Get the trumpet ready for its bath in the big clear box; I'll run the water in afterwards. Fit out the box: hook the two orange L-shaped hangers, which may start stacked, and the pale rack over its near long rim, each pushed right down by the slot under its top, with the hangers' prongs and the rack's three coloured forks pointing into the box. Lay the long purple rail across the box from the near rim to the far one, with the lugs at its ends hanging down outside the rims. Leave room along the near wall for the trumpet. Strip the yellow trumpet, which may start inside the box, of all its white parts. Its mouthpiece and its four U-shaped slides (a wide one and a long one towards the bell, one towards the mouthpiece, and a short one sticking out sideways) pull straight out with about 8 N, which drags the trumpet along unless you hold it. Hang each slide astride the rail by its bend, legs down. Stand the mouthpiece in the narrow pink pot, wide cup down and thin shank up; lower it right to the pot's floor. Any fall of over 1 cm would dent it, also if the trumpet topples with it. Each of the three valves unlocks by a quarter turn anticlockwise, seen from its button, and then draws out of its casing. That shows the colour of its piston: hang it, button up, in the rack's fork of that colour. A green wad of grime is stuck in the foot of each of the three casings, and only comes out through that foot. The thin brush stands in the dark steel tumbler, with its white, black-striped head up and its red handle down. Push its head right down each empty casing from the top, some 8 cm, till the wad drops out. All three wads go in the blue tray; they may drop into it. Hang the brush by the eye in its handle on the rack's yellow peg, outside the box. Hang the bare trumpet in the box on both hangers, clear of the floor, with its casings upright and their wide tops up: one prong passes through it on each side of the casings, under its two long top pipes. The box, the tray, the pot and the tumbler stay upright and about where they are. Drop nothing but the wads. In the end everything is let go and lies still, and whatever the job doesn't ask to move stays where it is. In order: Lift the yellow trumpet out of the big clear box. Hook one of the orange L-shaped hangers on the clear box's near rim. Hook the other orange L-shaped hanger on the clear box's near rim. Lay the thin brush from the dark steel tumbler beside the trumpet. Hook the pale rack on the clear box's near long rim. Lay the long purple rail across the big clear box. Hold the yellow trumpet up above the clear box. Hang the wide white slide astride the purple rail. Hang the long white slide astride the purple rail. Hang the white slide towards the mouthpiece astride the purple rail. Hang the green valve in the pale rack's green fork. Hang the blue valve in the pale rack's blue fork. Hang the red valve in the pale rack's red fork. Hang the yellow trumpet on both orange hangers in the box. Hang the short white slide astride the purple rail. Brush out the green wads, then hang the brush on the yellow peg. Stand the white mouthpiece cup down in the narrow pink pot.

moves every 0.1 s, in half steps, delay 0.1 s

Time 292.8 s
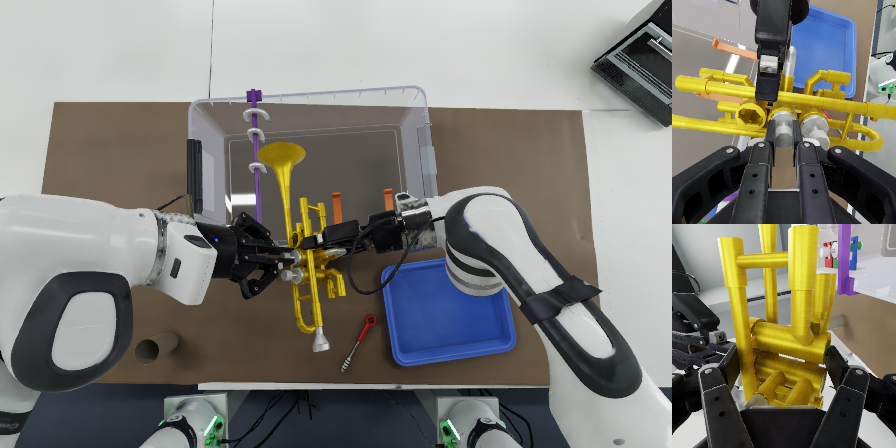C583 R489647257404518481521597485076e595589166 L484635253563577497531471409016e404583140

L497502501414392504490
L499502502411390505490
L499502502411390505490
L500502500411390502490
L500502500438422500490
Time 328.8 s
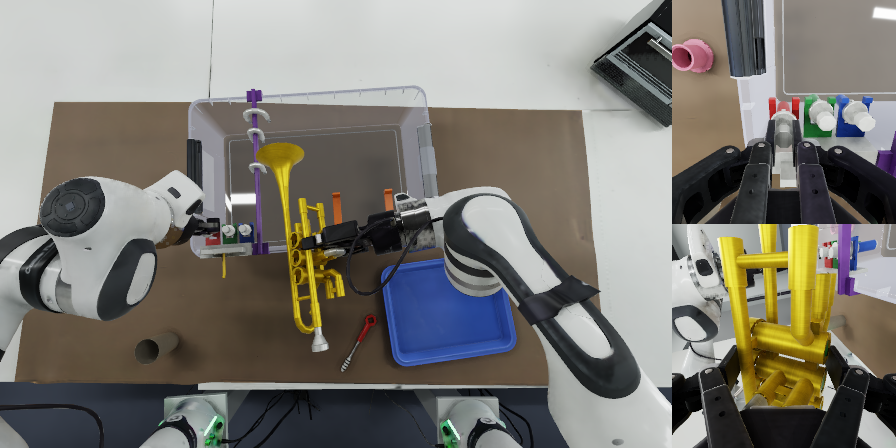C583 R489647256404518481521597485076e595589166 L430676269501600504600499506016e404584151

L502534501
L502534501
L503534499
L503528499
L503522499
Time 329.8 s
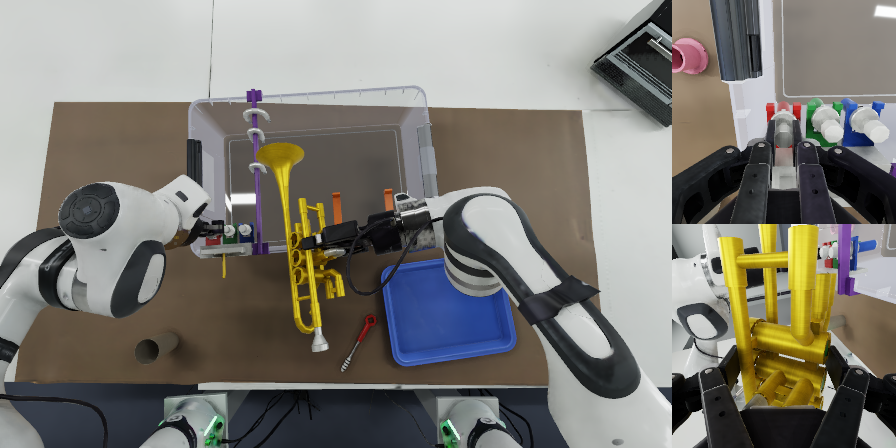C583 R489647256404518481521597485076e595589166 L431682269501600503600499505016e404585152

hold
hold
hold
L500500500500498500514
L500500500500500500513
L500500500500500500513
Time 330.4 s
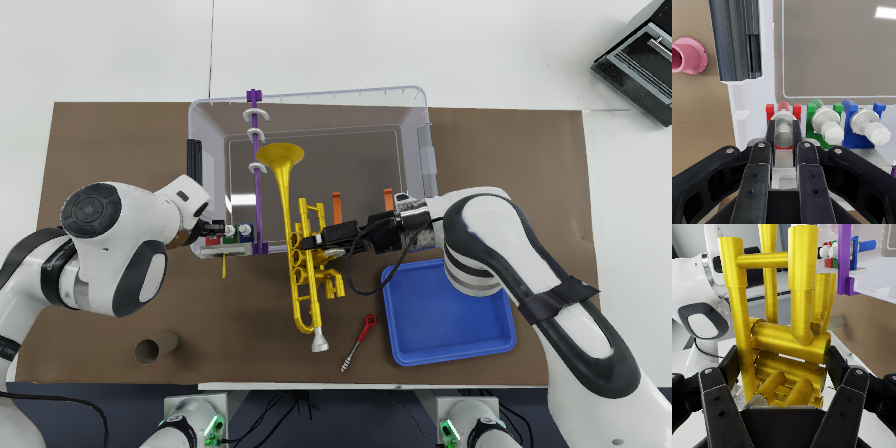C583 R489647256404518481521597485076e595589166 L431682269501600503600499506020e404585153

L500500500500500500506
hold
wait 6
R488494490513498501490 L501472498
R476488482528496504490 L501446498
R466494476536496507490 L509418494499500497500
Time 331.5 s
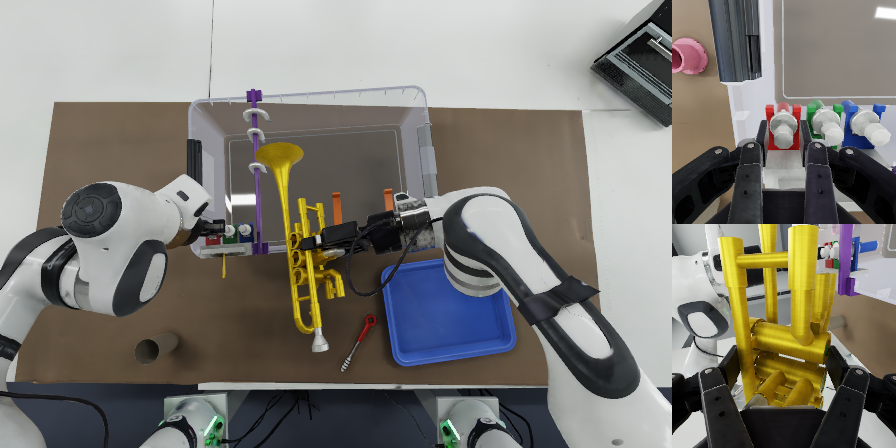C583 R488647256404518481521597489076e595589166 L431681269501600504600499506029e404585153

R461500472539496506490 L515398484497502493500
R471504474531498503490 L517412478495502492500
R477512473529498502490 L529412469495504485500
R481520474528498501490 L543414463495506478500
R482524472529500502490 L548414462496508473500
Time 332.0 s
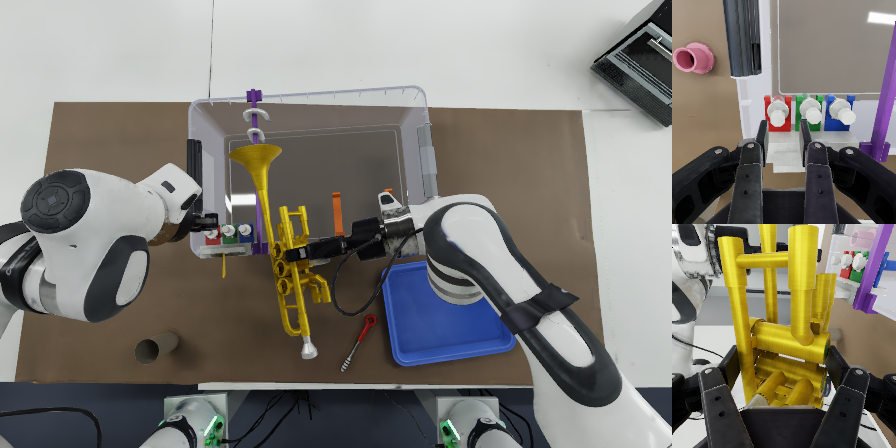C583 R481647253403518481516598511076e593589166 L433668270503600504600497507029e404584150

R481524471529500502490 L552408460495510468514
R479524470531500503490 L553406458496512466514
R480522468529498502490 L550408459496514466514
R488516474521500501490 L556412458495514463522
R497510482510500499490 L565414454494516461520
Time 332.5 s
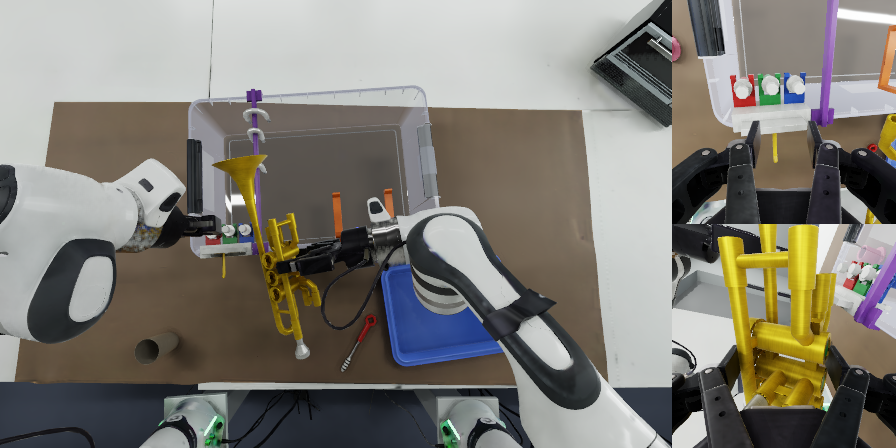C583 R476651250403517483512595529076e592589165 L442654266519598503598481505043e404583146

R504504486 L563424457495514463520
R507502490 L571430456496516462523
R507502490 L576438456497516460514
R507502490 L573444457499516461513
R507502490 L566454460500514467500
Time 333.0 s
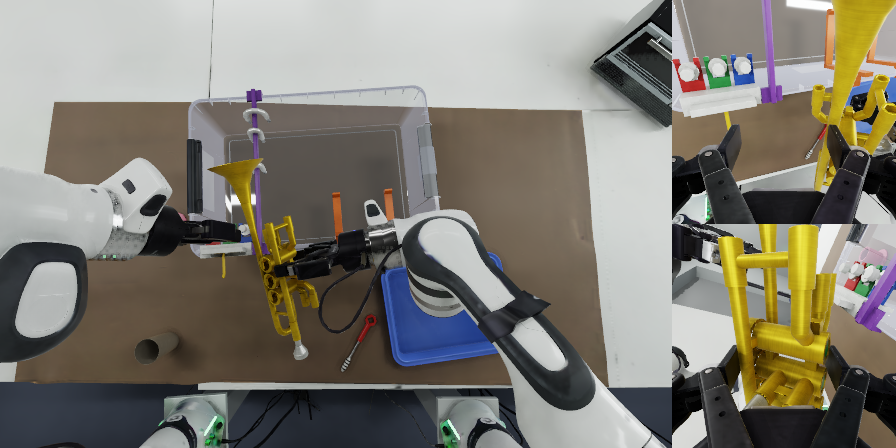C583 R476651249403518483511594532076e591589165 L455643261541591499591459502078e404583143

R507500490 L557464460500514471500
R508498491 L548472462501512477500
R509496494 L541476462500512478500
R507494497 L534478465500510481500
R506496499 L531478467502510482500
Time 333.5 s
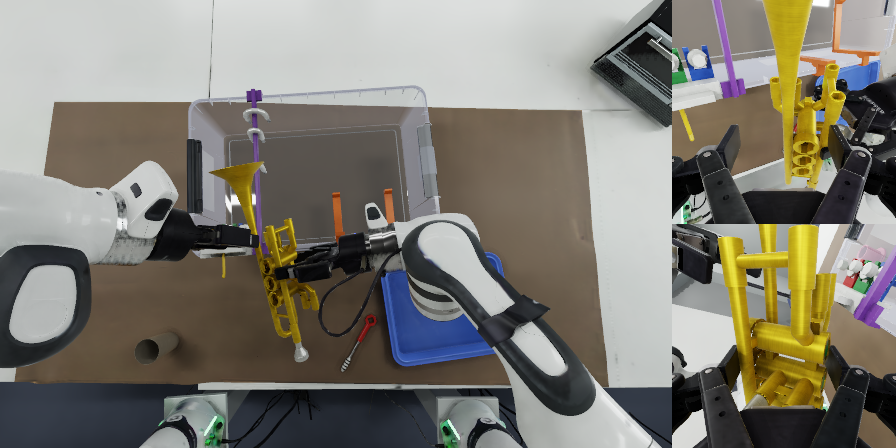C583 R476652248403518483512594532076e592589164 L464640259550586497587450500077e404583143

L527480470502510482500
L525480469503508485500
L524480470503508485500
L523480472503508485500
L516480475504508486500
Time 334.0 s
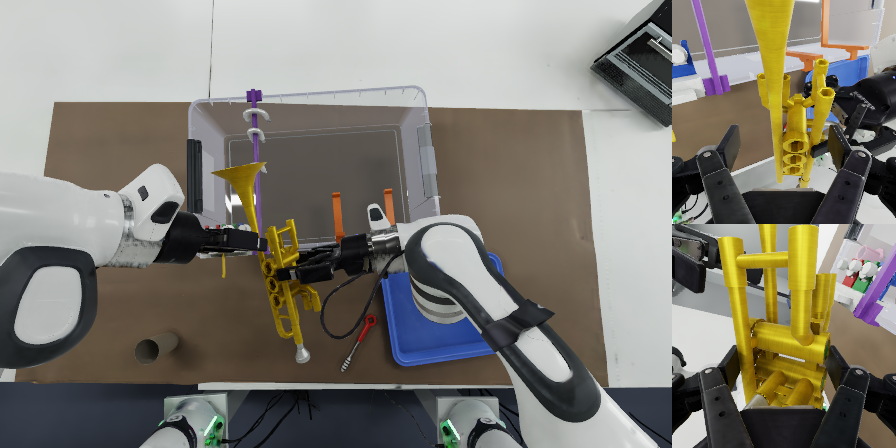C583 R477652248403519484513594532076e592588163 L467639257554584495584446499077e404583143

L512482477505508489500
L508482477505506489500
L507482478505506489500
L507482478505506489500
L507482478504506491500
L505486482504504493500
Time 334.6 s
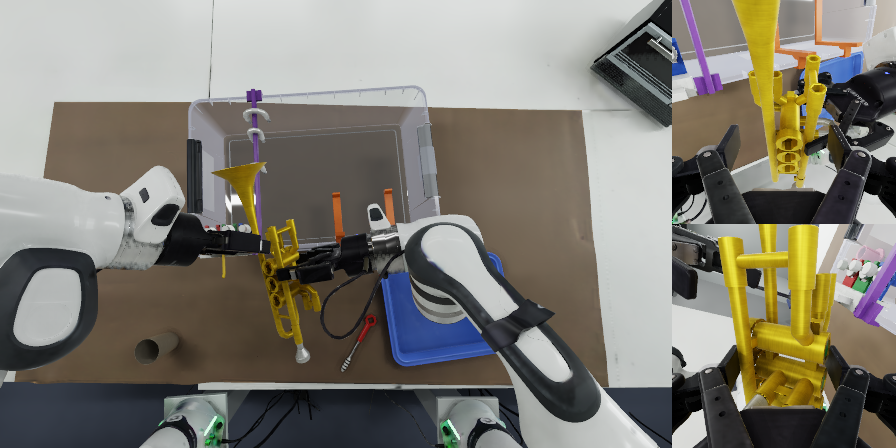C583 R477652248403519484513594532076e592588163 L468638256556583495583444498077e404583142

L503490485503504495500
L501496491
hold
hold
L502502504
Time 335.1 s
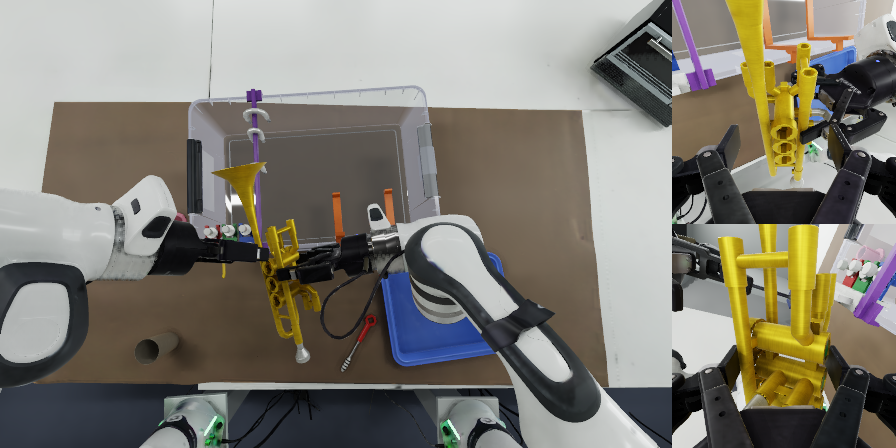C583 R477652248403519484513594532076e592588163 L469637254558581496581442495077e403583139

L502500504
L502500504
L502500504
L502500504
L502500504
L501500506
L501500506
R499498502 L501500506
R499498502 L501500506
L501500506
L502500504
L502498504
L502498504
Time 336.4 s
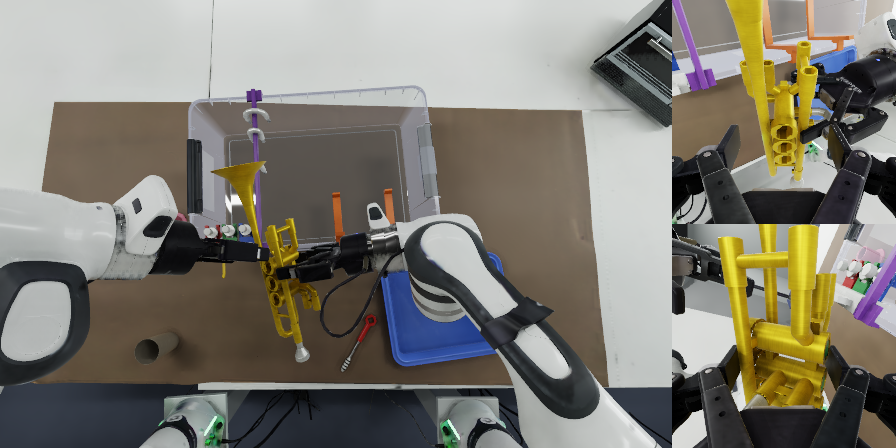C583 R477652248403518484512594532076e592588163 L469637254558581496581442495077e403583139

hold
hold
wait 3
L510516499494498501500
L518530502491496499500
L518530502491496499500
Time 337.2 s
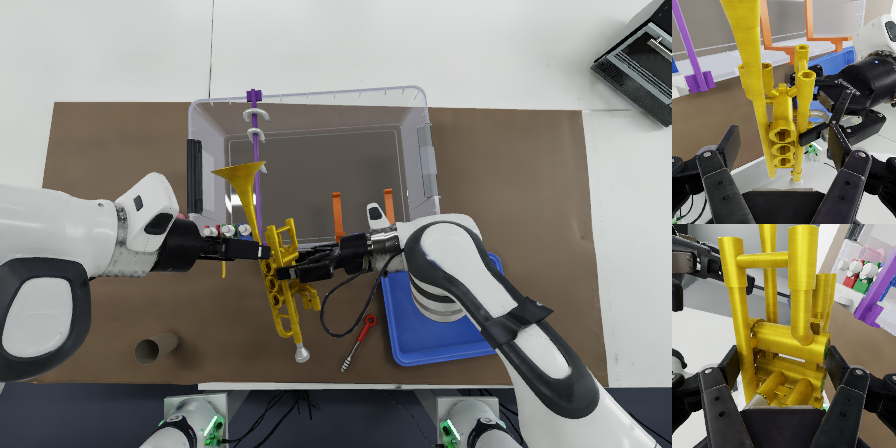C583 R477652248403518483512594532076e592588163 L470638255558581495581442495077e404583141

L522534502493496500500
L522530502497496501500
L522528502
L515520503500494500500
L513520501500492500500
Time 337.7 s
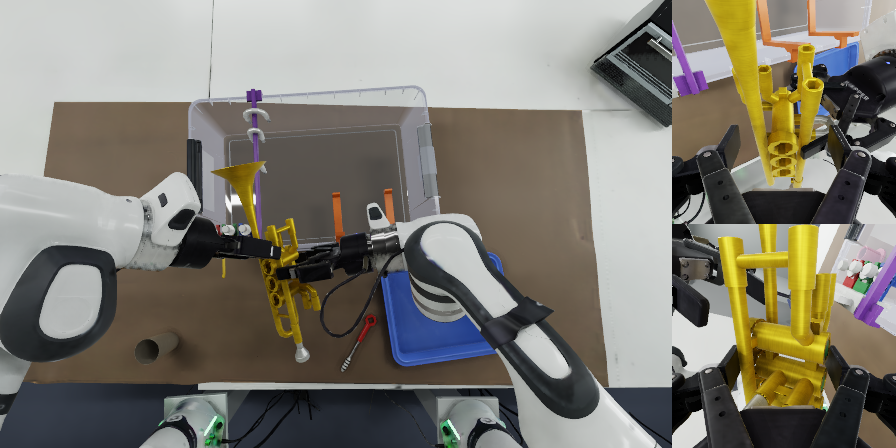C583 R477652248403518483512594532076e592588163 L473642255558581491581441496077e404583143

L509520501500492500500
L512522500502492501500
L513524499502492501500
L514524500502492501500
L510520499500492500500
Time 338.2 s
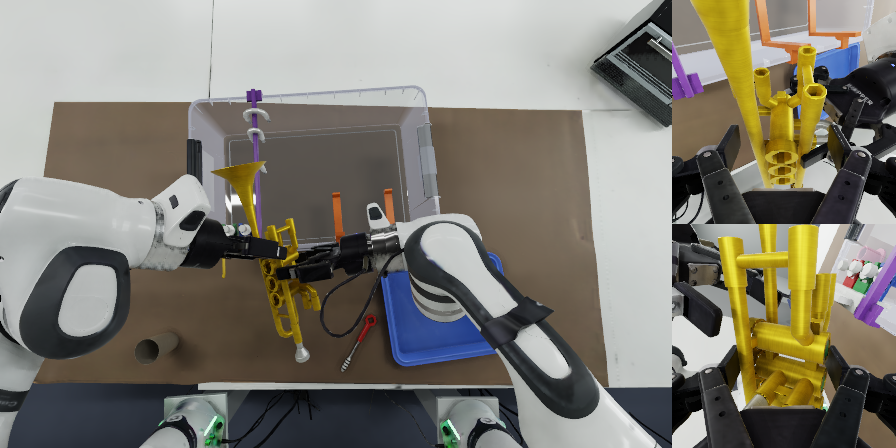C583 R477652248403518483512594532076e592588163 L475645254558581491581442496077e404583144

L506516502500492500500
L503512502500492500500
L501510503502492501500
L501508503502494501500
L501508503502494501500
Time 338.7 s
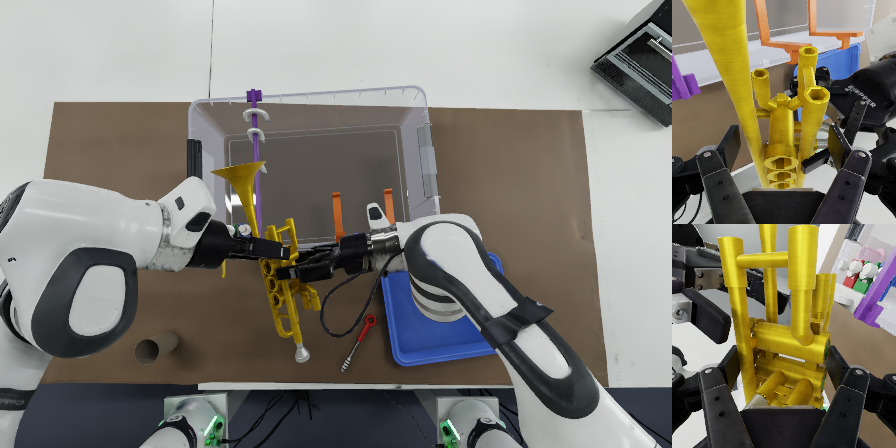C583 R477652248403518483512594532076e592588163 L476646254558581491581441497077e404583144

L500506500
L499504497500496500460
L499500497500498500460
L498498496500498500460
L498496496500500500460
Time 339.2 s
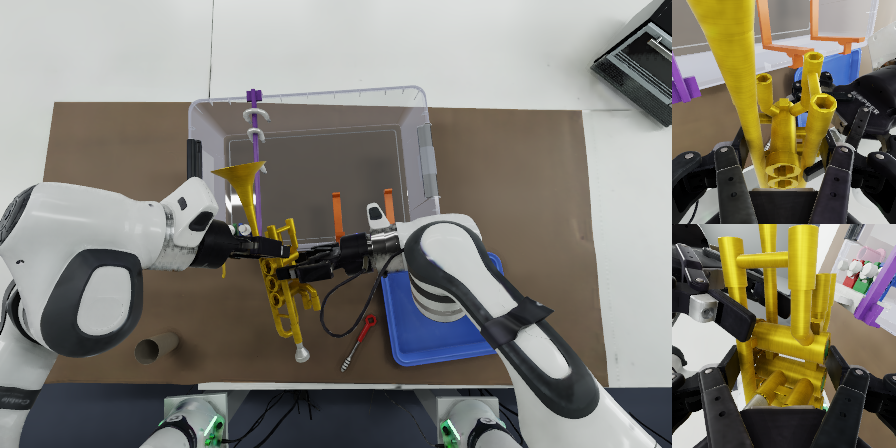C583 R477652248403518483512594532076e592588163 L476648255558581493581442499059e405583144

L498496496500500500460
L498496496500500500460
L498496496500500500460
L498496496
L498496496
L498496496
L498496496
L499496497
L499496497
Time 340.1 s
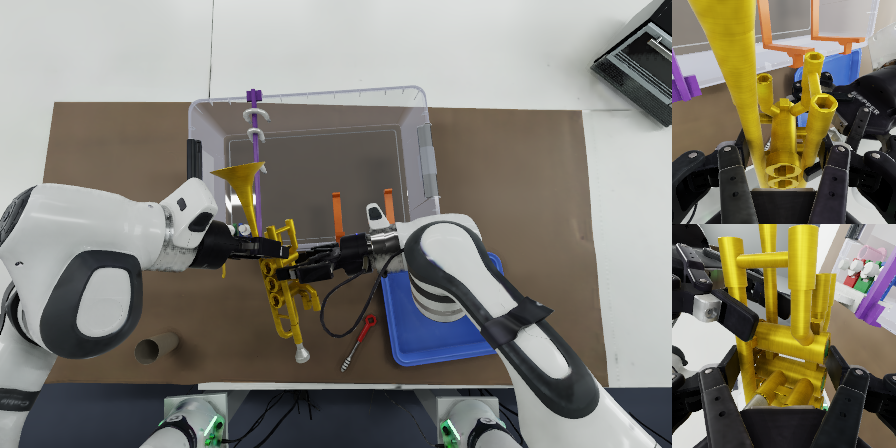C583 R476651248403518483512594532076e592588163 L476647255558581493581442499057e405583144

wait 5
R502502501501502498514
R502502501501502498513
R502502501501502498513
R502502501501502498510
R500508496
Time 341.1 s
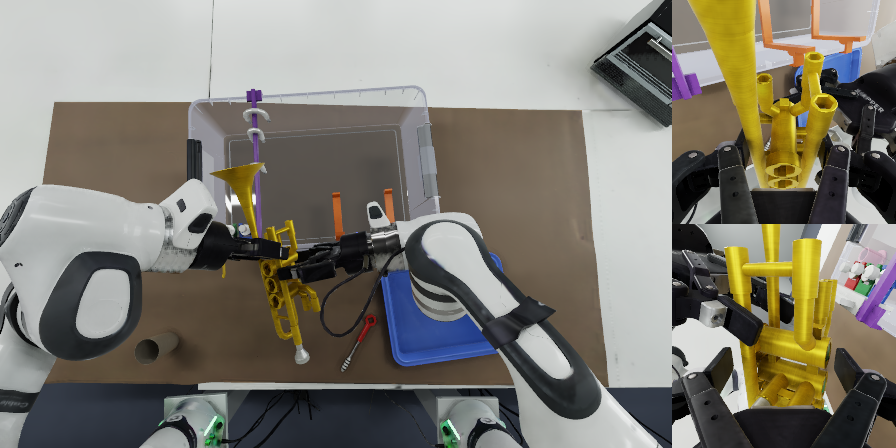C583 R477650249403518483512594532089e592588163 L476648254558581493581442499057e405583143

R498510492 L501496503
R498510492 L500498504
R500510493 L500498504
R500510493 L500498504
R502508494 L500498504
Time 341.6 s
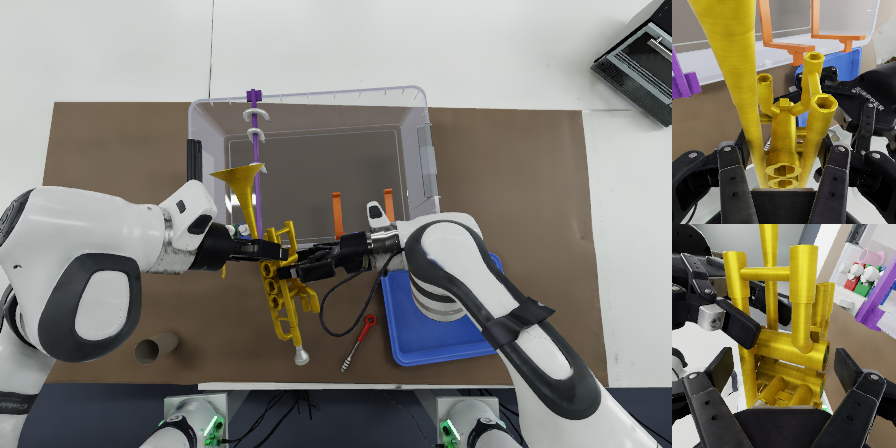C583 R476651249403518484512594532089e592588163 L476647254558581493581442499057e405583143

R500504496 L500498504
R531494501 L500498504
R559486507 L500498504
R558486506 L500498504
R577482507 L500498504
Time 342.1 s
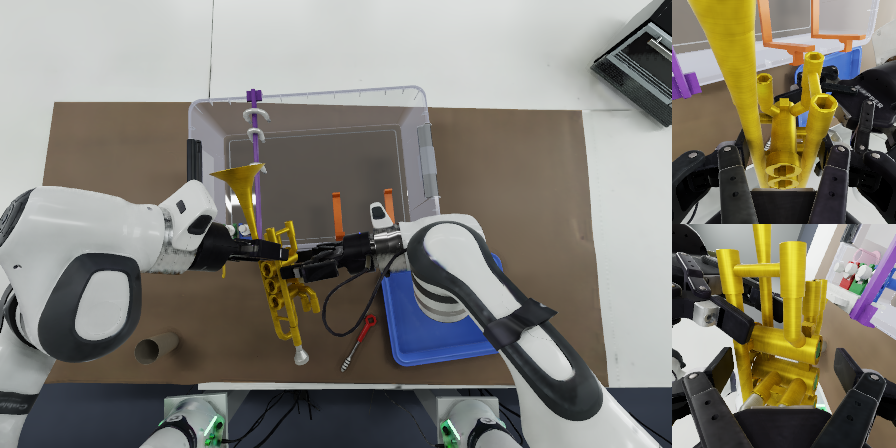C583 R479651249403519485513594532089e592588162 L476647254558581493581442498057e405583143

R587482506 L500498504
R571486501
R549490498
R524496492 L484498487504484493490
R510498488498494499500 L467496469509470489490
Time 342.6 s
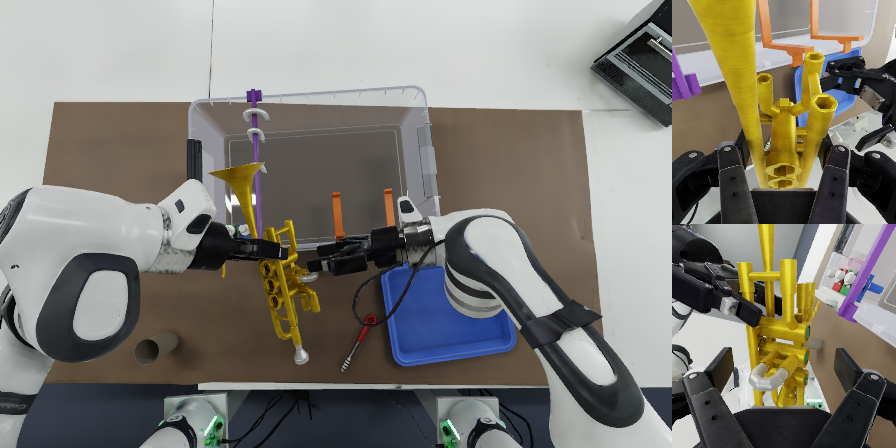C583 R490649252403518486513594532089e595587159 L476647254559581493581441499057e404583141

R508498488498494499500 L455496455514456485490
R509498489498494499500 L445500434517448485490
R509498494 L448504421519444486490
R508496498 L453510415518442488490
R506496502 L463518417516438486490
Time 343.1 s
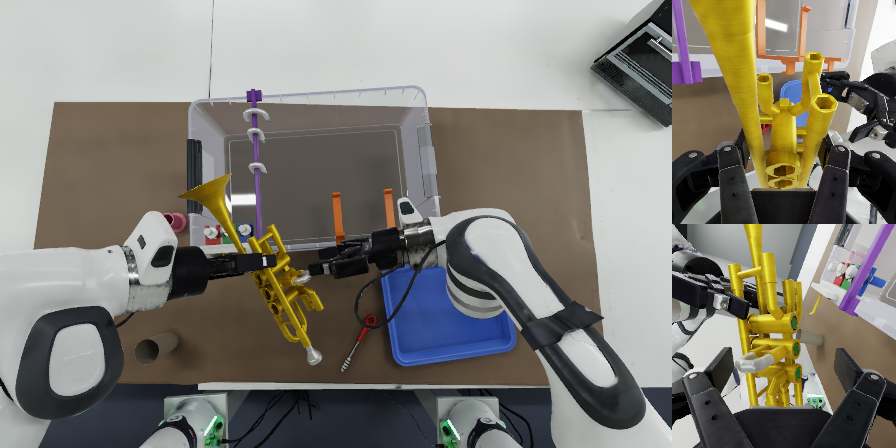C583 R490649250403519484513594532089e595586159 L471644250567573513572432511057e403584124

R503498502 L475522420516438486490
L488528423515438484490
L494528425515440484490
L501530425515440484490
L504530427515440484490
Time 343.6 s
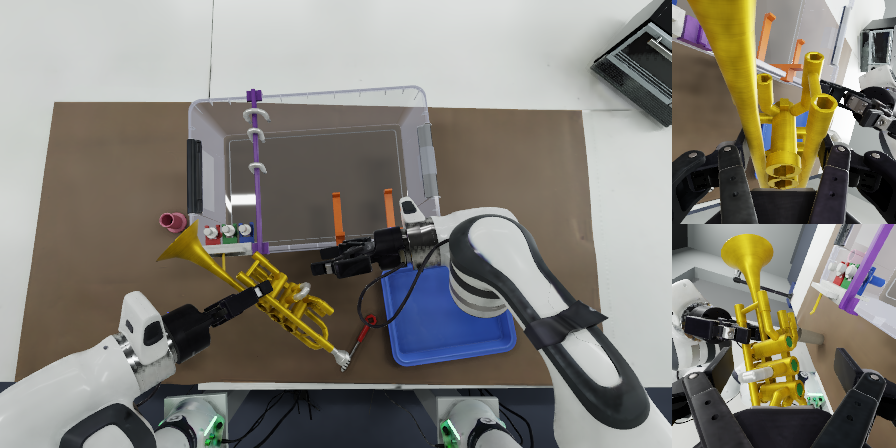C583 R491649251403519484513594532089e595586159 L471648238565563542557423527057e403593097

L512530429518442483490
L517528433518442483490
L522526440517446485490
L525522447517450485490
L526516455517454485490
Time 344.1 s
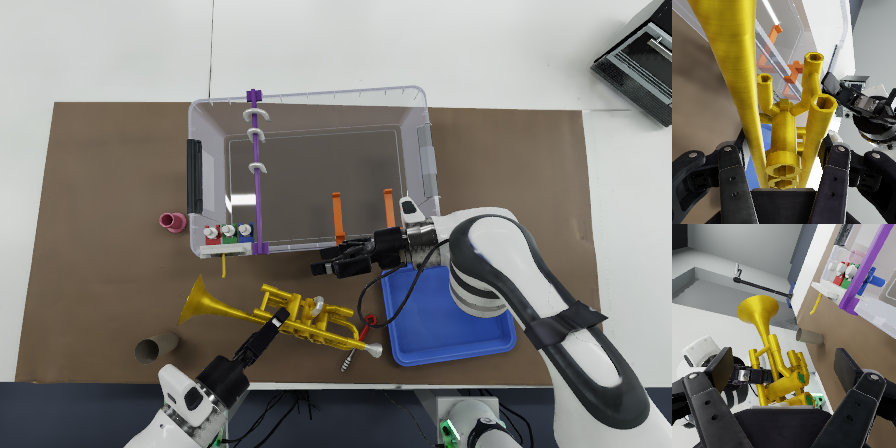C583 R491649251403519484513594532089e595586159 L479657225554553566539415537057e403602082

L528512464516456486490
L535506472516460486490
L534500484515462488490e580532483
L528494497515466491490
L519488503515470491490
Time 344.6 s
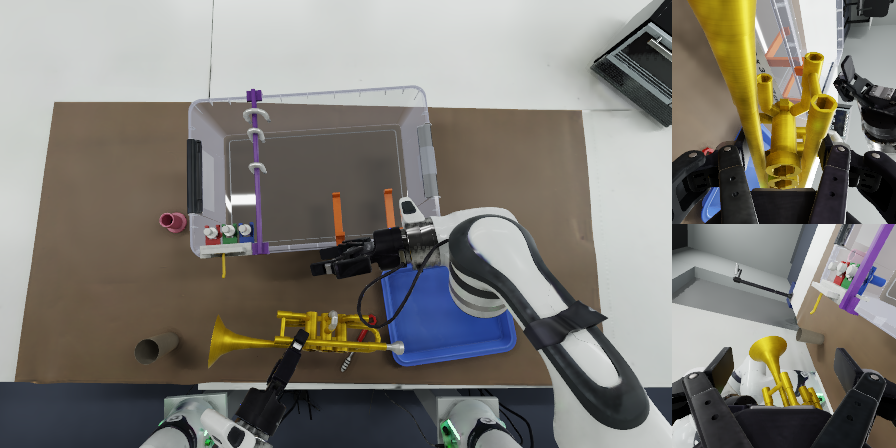C583 R491649250403519484513594532089e595586159 L488665215541545579523411539057e412608078

L514484504513474491490
L509480504513478491490
L507478504512480493490e534502510
L505478503510482495490
L504478505511484498490
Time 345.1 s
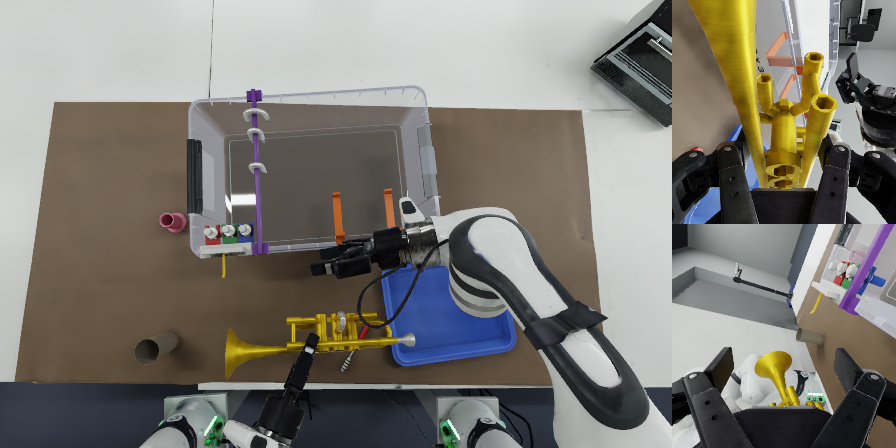C583 R491649250403519484513594532089e595586159 L492668213536542584516409539057e419611077

L503478507512484500490
L500478507512484500490
L495476508510486499490
L492474509510488499490
L486472510509490501490
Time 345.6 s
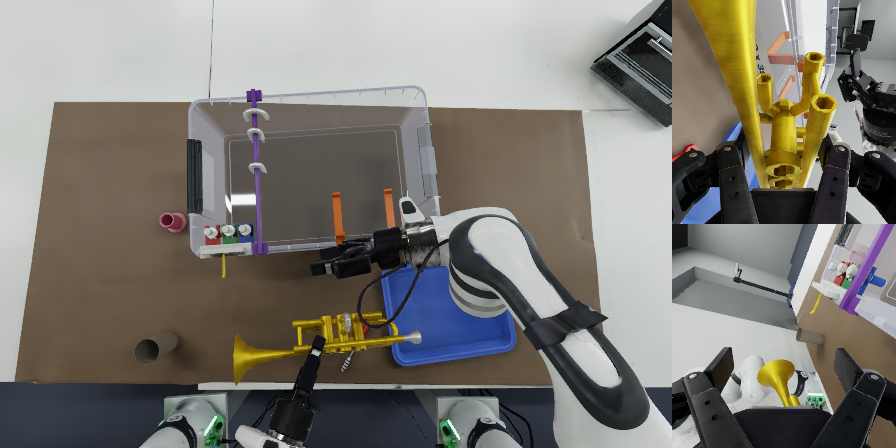C583 R491649250403519484513594532089e595586159 L495669212533540586513408538057e424612078

L484470511509490501490
L484470511509492501490
L485470509509492501490
L487474509507492500490
L490478508504494500490
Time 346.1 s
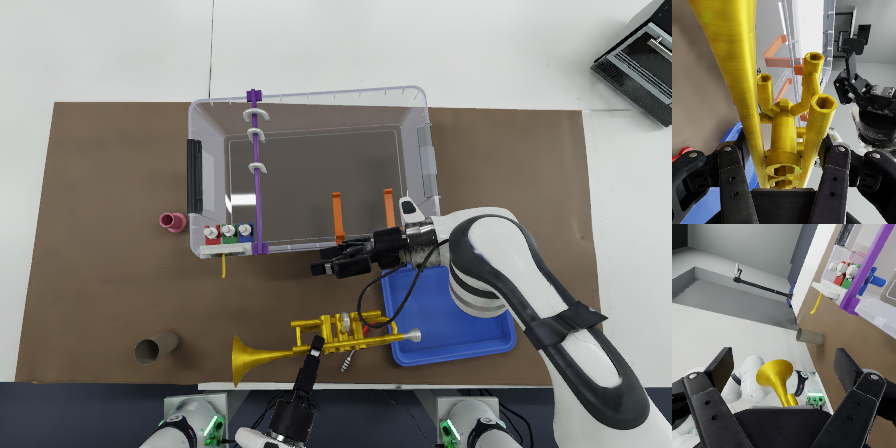C583 R491649250403519484513594532089e595586159 L494667213531539587512408536057e424612078

L494486506
L498494503e501498503
Le498500499
hold
hold
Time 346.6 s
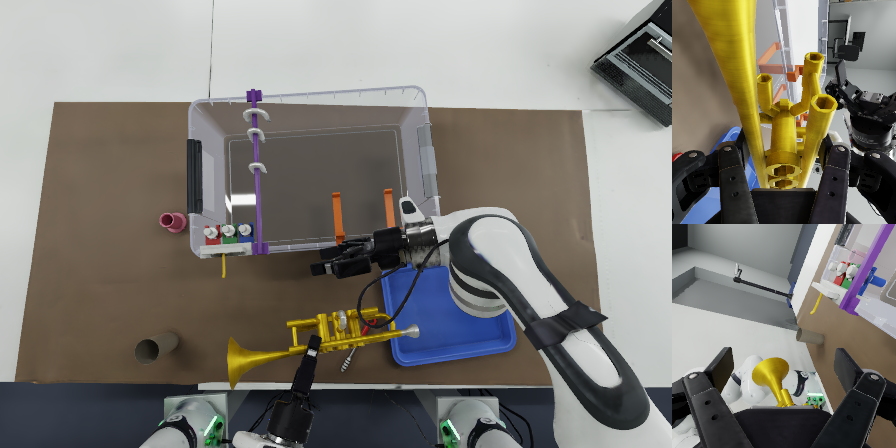C583 R491649250403519484513594532089e595586159 L493665214528537588512407536057e424610080

hold
hold
hold
hold
hold
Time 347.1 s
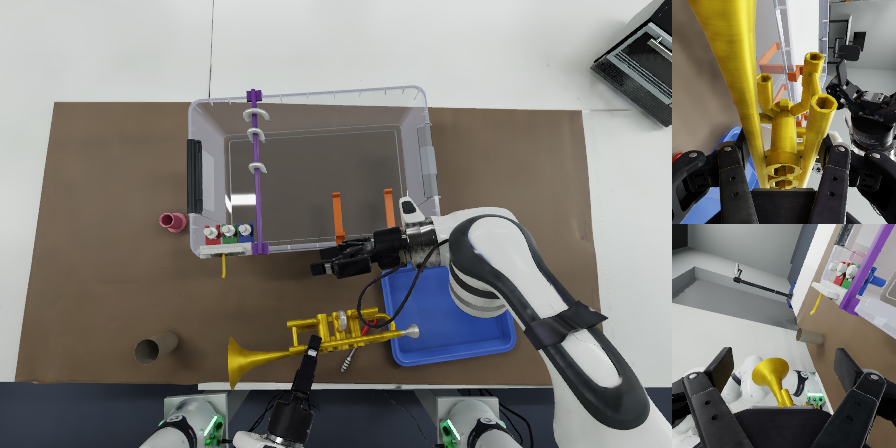C583 R491649251403519484513594532089e595586159 L493666214528538588512407536057e425610080

hold
R513500494486506496500
R528498490470510490500
R541498484459514486500
R551496476455516481500
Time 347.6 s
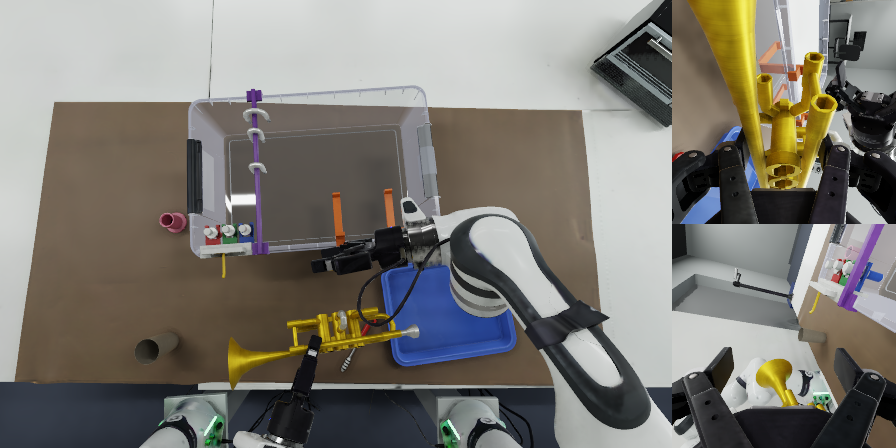C583 R492649251403519484516596523089e595586158 L493666213528538588512407536057e425610080

R557494467454518480500
R557492460455518478500
R555492455455518478500
R554492454454518480500
R551494454454520480494
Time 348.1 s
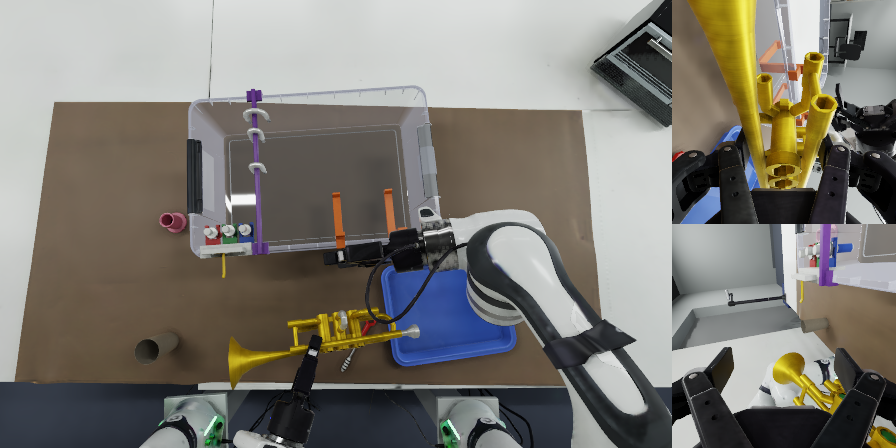C583 R499649250404527487528596491089e596585153 L494666213529538588512408536057e425610080

R549496453454520480494
R546496454454518480489
R546496454454518480495
R544494454453518481490
R542494453453518481494
